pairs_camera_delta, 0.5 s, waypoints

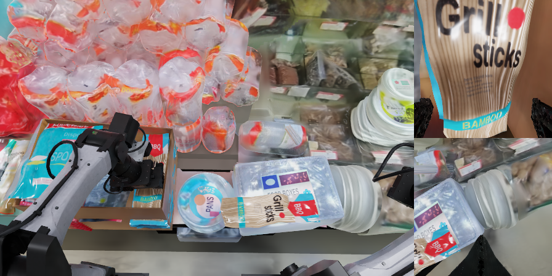R 409 102 606, 9 0 100, 90 43 -8, 0. L -164 129 772, 25 48 84, 97 -11 -23, 93. Camera 1587, 1 -48 -88

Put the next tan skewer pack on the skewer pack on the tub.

R: position x=+0 y=+0 z=+0 rotation rx=-0.1 ry=-0.1 rz=+0.0 | L: position x=-4 y=+11 z=+23 rotation rx=+0.0 ry=-1.3 rz=+1.1 grip=+1
